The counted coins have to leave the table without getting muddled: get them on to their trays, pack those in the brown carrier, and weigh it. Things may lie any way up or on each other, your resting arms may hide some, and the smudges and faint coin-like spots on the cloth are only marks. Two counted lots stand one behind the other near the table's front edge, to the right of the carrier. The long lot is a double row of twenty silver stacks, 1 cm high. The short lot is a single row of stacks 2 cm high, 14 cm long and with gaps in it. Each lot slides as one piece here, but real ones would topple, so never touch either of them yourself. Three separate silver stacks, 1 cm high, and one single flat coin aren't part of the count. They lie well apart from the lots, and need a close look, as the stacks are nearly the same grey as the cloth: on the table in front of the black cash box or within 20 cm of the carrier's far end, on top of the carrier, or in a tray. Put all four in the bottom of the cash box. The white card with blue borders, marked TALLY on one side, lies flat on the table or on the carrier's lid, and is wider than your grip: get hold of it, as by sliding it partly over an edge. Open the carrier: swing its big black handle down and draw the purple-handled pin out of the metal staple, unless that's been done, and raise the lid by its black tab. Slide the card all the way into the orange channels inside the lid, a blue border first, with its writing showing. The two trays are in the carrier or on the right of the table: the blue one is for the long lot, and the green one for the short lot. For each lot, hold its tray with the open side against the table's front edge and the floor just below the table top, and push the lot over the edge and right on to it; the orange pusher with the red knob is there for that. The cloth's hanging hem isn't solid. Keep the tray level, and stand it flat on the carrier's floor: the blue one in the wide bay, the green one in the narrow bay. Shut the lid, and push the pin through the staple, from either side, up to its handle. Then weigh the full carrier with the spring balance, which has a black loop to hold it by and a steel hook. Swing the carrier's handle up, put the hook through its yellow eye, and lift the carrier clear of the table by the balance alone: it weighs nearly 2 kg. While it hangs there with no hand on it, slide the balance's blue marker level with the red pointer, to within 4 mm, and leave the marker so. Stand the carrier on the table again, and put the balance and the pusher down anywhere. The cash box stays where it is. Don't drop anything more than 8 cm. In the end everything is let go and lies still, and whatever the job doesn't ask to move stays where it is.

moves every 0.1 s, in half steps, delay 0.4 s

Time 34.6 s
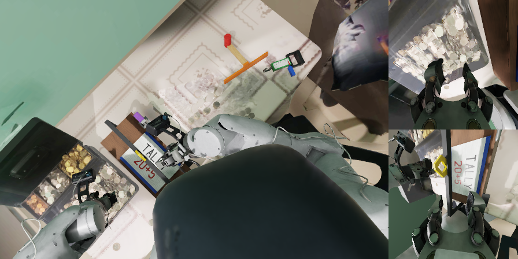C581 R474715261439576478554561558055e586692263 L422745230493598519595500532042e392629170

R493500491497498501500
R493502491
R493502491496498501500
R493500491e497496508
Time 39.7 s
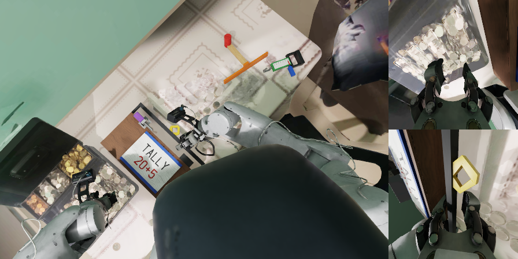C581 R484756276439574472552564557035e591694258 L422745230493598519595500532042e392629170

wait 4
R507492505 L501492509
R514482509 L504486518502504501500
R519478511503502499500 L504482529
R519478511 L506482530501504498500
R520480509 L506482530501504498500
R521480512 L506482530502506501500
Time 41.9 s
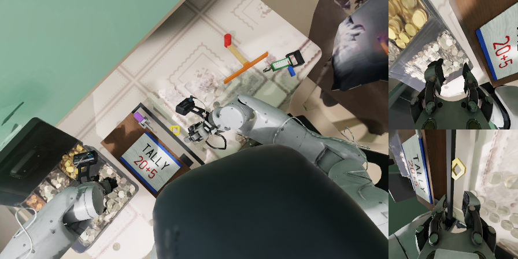C581 R492745283438576478551559562036e600690259 L425735244495598520597500524042e390631176

R507490515506500500500 L505492521
R508488518509500499500 L506490524500504500500
R510486521511498500500 L508488531500506500500
R510486521511500500500 L508488531500506500500
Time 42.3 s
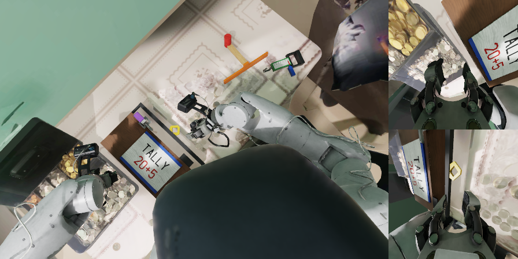C581 R494743286439577482550555566036e602689260 L426732249496598521598500522042e390632179

R511486521511500500500 L509488533502506501500
R510486521510500502500 L509488533502506501500
R511486523510498502500 L508488531500506500500
R511486521511498500500 L508488531500506500500
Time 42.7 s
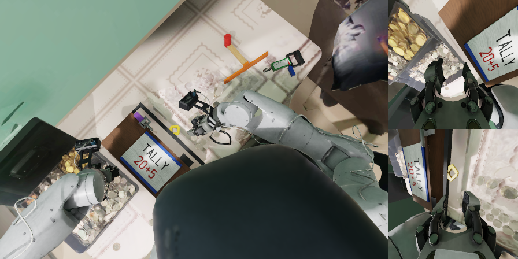C581 R495741289439578486550552570036e603688261 L427730253496598520598500519042e390633182

R511486523511500500500 L509490533502506501500e501516520
R510486521511500500500 L512492532502506501500e503518520
R510486521511498500500 L513496528501506498500
R510484521511498500500 L513498528501506498500
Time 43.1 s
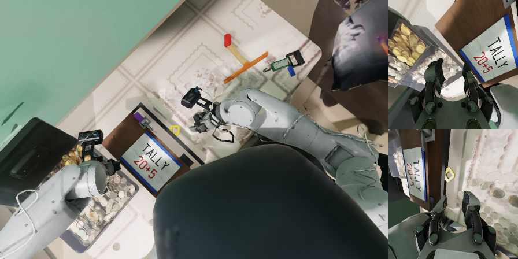C581 R497739293438578491549547573036e605687261 L428728259497598520599500515042e390634186

R509486522511500500500 L511496529500506500500
R510486521511500500500e507498498 L512494530500508500500
R510486521511498500500 L512494532500508500500
R511486517508498501500 L512494532500506500500
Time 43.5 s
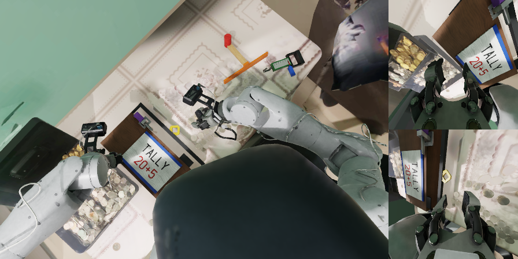C581 R499736297438579496548542577036e607685262 L431727264498598521599500511042e390636191

R510488519508500501500 L512496532502506501500
R510486521511500500500 L514496533502506501500
R510486519511498500500 L515498529500508500500
R510486519511498500500 L514498531500508500500
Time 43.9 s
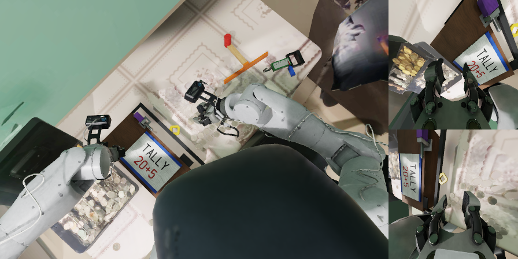C581 R500734301438579501548536580036e608684262 L433726270499598520600500506042e390638196

R511486521511500500500 L512498530500506500500
R510486521511500500500 L512498530500506500500
R510484521511498500500 L512498530500508500500
R510484521510498502500 L512498530502508501500
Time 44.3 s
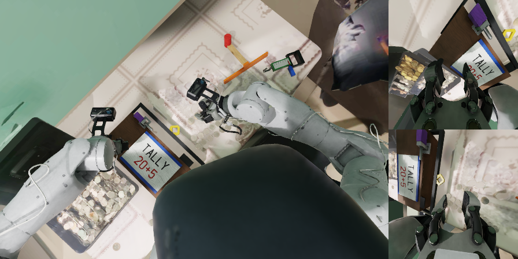C581 R502731304438578506547531583036e610683263 L435726275500598521600500502042e392639201

R509484522510500502500 L512498530502506501500e511516523
R511488521511500500500 L514498531500506500500e511516523
R510486519511498500500 L515500529500506500500
R510486519511498500500 L515500529500506500500
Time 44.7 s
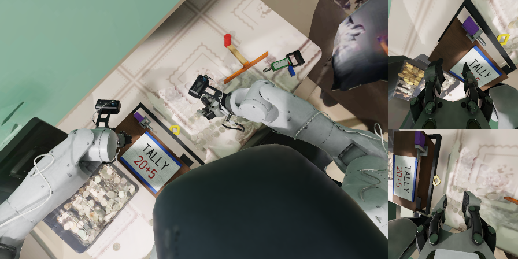C581 R503729308438578511546525585036e612682263 L438726281501598521600500497042e393640207

R510484521511500500500 L513500528500508500500
R510486521511500500500 L513500528500508500500
R510484521511500500500 L513498528500506500500
R510486519511498500500 L515498529500506500500
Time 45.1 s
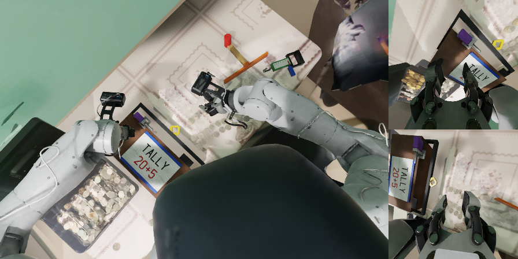C581 R505726311437576516546520587036e613680263 L440726286502598521600500493042e395643211

R506490513506498500500 L508498518
R508490514506500500500 L508500518500504500500
R508488518508500501500 L510502525500506500500
R511486521511500500500 L514500531500508500500
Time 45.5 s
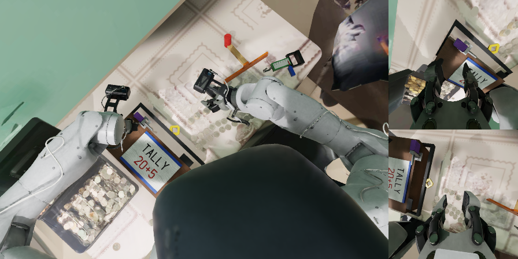C581 R507724315437575521545513588036e615679263 L443726292503598521599500488042e397643216

R512486519509500499500 L513500528500506500500
R510486519511498500500 L513500528499506502500
R510484521511498500500 L513500528499508502500
R510486519511500500500 L515500529500508500500
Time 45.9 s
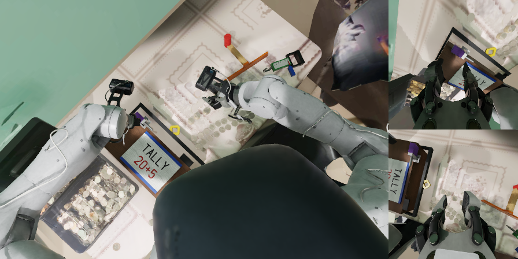C581 R508722318437574524545509589036e616678264 L445726296504598521599499484042e399644220

R510484521511500500500 L513502528500506500500
R507492511 L514506526500506500500
R502496505 L514510524500506500500
L515512523500506500500
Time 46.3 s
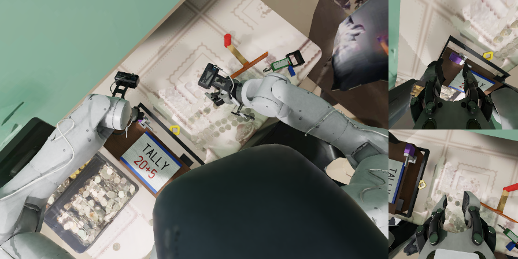C581 R510720321437572529544503590036e618676264 L447726301505598520598500479042e402645225

L515514523502508501500
L515514523502508501500e521518518
L515516523500506500500e523520519
L520516522498506499500
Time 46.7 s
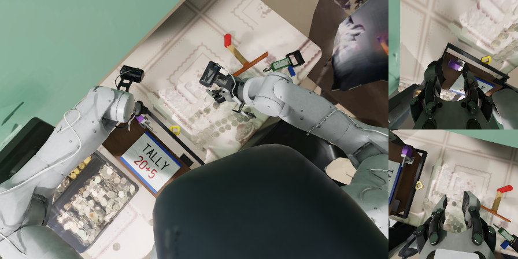C581 R510718323437571531544500590036e618676264 L450728306506598520597499475042e405646230

L518514521498506499500
L515518516500506500500
L512524513
L514526509500506500500
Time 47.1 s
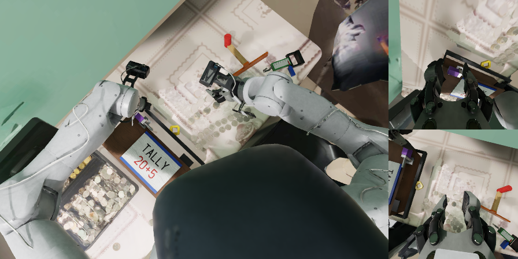C581 R510718323437571531544500590036e618675264 L453730311506598520596500470042e409648233

L516526510500506500500
L515526512499504502500
L516528510497506501500
L515526512498506499500
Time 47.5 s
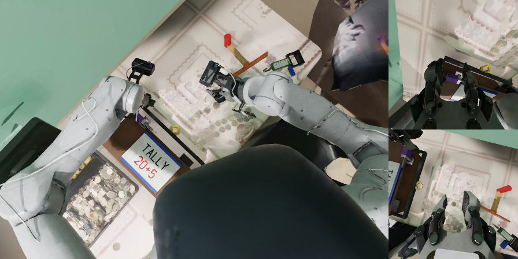C581 R510718323437571531544500590036e618675264 L456734314507598520594500467042e413650236

L513526511500504500500
L509516505
L509516503
L509518505500504500500
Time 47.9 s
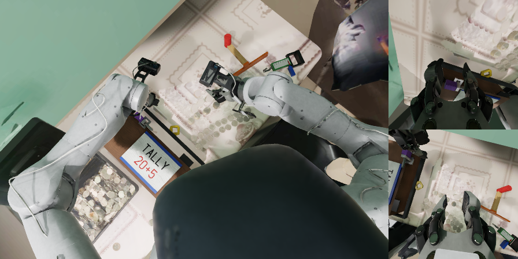C581 R510718323437571531544500590036e618675264 L458739317508598519593500463042e417652239

L511520504
L509518505
L509516505500504500500
L508516503
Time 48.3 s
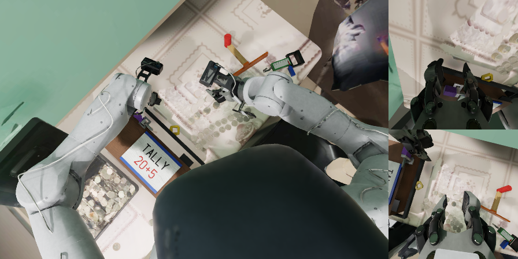C581 R510718323437571531544500590036e618675264 L460742318508598520592500462042e420654241

L508514503
L508512503
L508512503500504500500
L506512502
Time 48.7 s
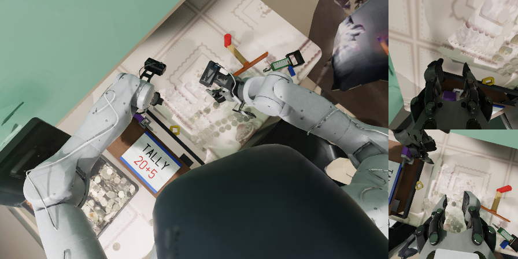C581 R510718323437571531544500590036e618675264 L461745319509598519591500460042e422655242

L506510502
L506510502
L506510502e511514500
L506510502500502500500
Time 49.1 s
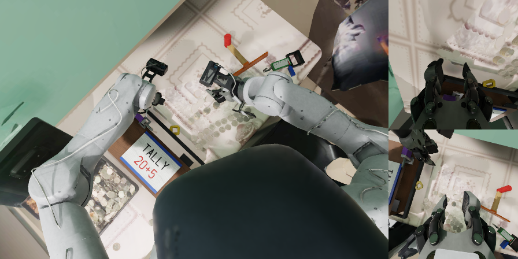C581 R510718323437571531544500590036e618675264 L462748320509598519591500458042e424656242

L510510502
L508510503
L508510503500502500500
L506510502
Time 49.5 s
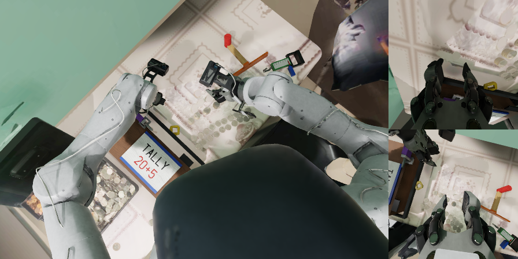C581 R510718323437571531544500590036e618675264 L463749321509598519591501458042e426657243

L506508502
L504504501
hold
hold
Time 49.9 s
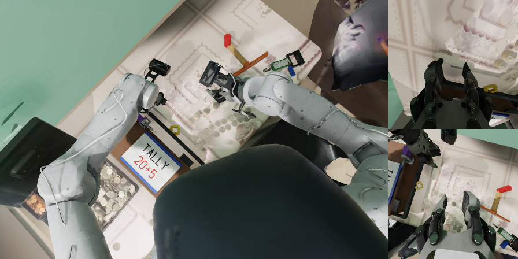C581 R510718323437571531544500590036e618675264 L464751321509598519590500457042e427659243

hold
hold
hold
hold
